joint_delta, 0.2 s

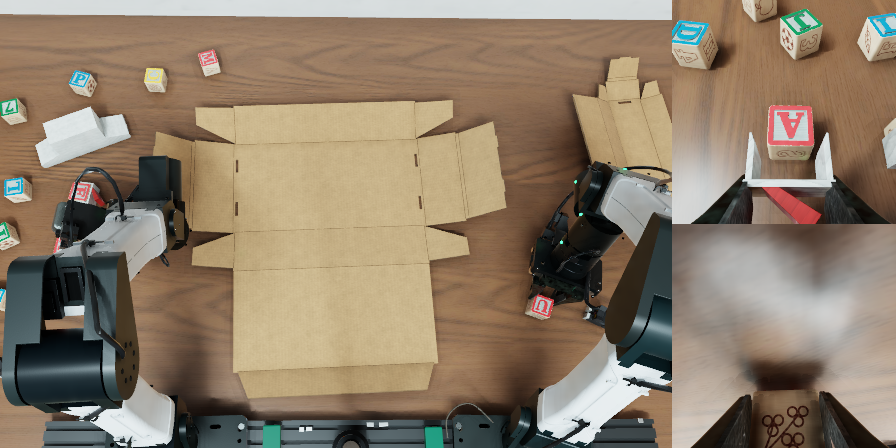R joints -17 112 62 -63 -2 2, 217 -313 22, -37 14 -92, -36 -93 0, 33. L joints 2 102 46 -23 -54 -78, 289 402 62, 6 82 -57, 100 -7 1, 36. Camera 40 41 903, 32 -2 -95, 0 -100 2

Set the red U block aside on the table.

R496478519477500498511 L501549500530502492493
